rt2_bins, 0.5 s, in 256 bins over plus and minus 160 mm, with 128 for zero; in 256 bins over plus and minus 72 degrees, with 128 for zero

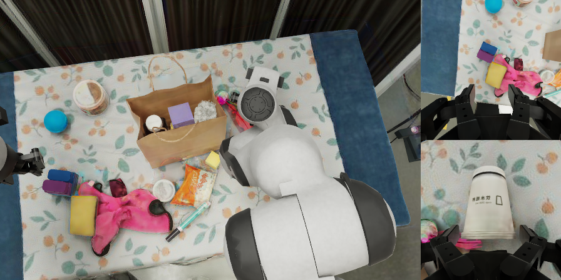R 603 -198 39, 34 -13 -93, -34 -94 0, 85. L 377 318 323, 0 0 -100, 26 -97 0, 48. Camera 203 -45 1143, 26 -1 -96, -6 -100 0

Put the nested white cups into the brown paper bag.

0 130 127 117 128 128 128 0 128 128 128 128 128 128 110
